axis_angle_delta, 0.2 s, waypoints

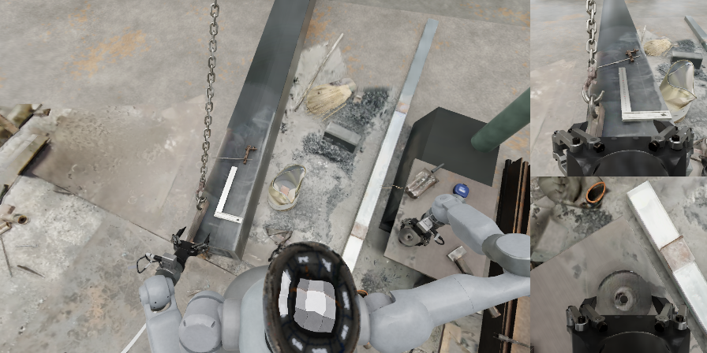R 318 -535 254, -10 6 -99, 81 58 -5, 81. L 303 337 404, 79 -21 -58, -27 -96 -1, 97. Camera 19 57 1546, 41 2 -91, 1 -100 -2

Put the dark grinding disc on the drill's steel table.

right position: 0.1 -0.1 -0.5; rotation: 0.08 -0.54 -0.84 0.5; gripper: 4.0
